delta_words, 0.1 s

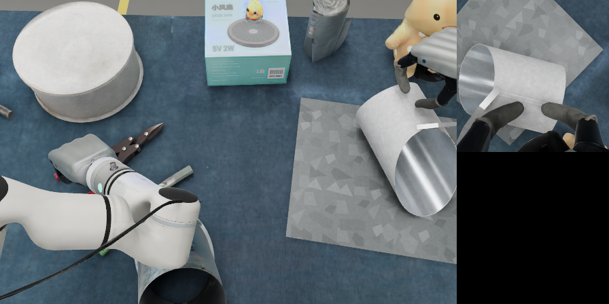R 304 608 385, -17 98 -12, -55 0 83, 20, tips 11 99 112, 1 121 140, -13 87 93, -29 86 83, -46 85 74. L -224 728 283, 5 100 -6, -68 8 72, 27, tips -14 99 118, 1 127 143, 11 88 85, 26 89 73, 44 91 67. Camera 751, 0 91 42, 100 0 0

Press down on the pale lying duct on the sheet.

R right 0 close 1 L left 1 down 7 tipaway 0 open 7t500500500
